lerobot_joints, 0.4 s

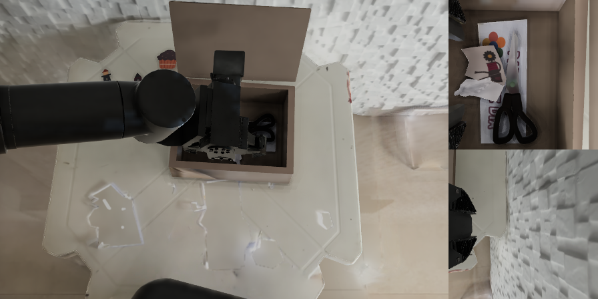R joints -118 -32 107 -79 -163 38 -65, 600 -123 285, 46 -2 -89, -2 -100 1, 0. L joints -93 23 -110 -98 161 13 67, 412 4 41, 12 -1 -99, -6 -100 0, 74. Camera 153 -4 843, 31 1 -95, 0 -100 -1
{"right_j1.pos": -118.0, "right_j2.pos": -31.6, "right_j3.pos": 107.5, "right_j4.pos": -79.0, "right_j5.pos": -163.0, "right_j6.pos": 37.6, "right_j7.pos": -64.5, "right_grip.pos": 0, "left_j1.pos": -92.8, "left_j2.pos": 23.1, "left_j3.pos": -110.0, "left_j4.pos": -98.5, "left_j5.pos": 161.5, "left_j6.pos": 12.6, "left_j7.pos": 66.9, "left_grip.pos": 90}

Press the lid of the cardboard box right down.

{"right_j1.pos": -115.7, "right_j2.pos": -30.0, "right_j3.pos": 107.2, "right_j4.pos": -79.9, "right_j5.pos": -162.7, "right_j6.pos": 31.4, "right_j7.pos": -65.4, "right_grip.pos": 0, "left_j1.pos": -93.4, "left_j2.pos": 25.0, "left_j3.pos": -105.6, "left_j4.pos": -100.3, "left_j5.pos": 163.0, "left_j6.pos": 14.1, "left_j7.pos": 71.2, "left_grip.pos": 91}
